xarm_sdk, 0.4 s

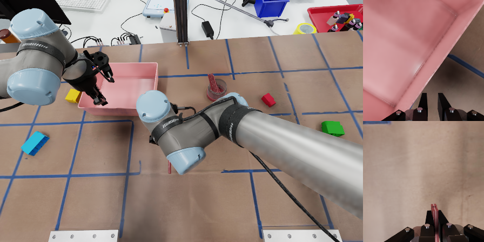R 412 61 60, 0 -1 -100, 1 -100 1, 7. L 559 303 167, 0 0 -100, -86 -51 0, 15. Camera 221 -17 704, 41 4 -91, -2 -100 -5
right.set_servo_cartesian([412.3, 60.6, 60.2, 179.6, -0.1, 0.4])
right.set_gripper_position(67)
left.set_servo_cartesian([559.4, 303.4, 166.6, -179.9, -0.1, -59.6])
left.set_gripper_position(146)

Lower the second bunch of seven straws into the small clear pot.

right.set_servo_cartesian([410.2, 42.9, 78.4, 179.7, -0.2, 0.3])
right.set_gripper_position(32)
left.set_servo_cartesian([559.5, 303.6, 166.5, -180.0, -0.1, -59.7])
left.set_gripper_position(149)
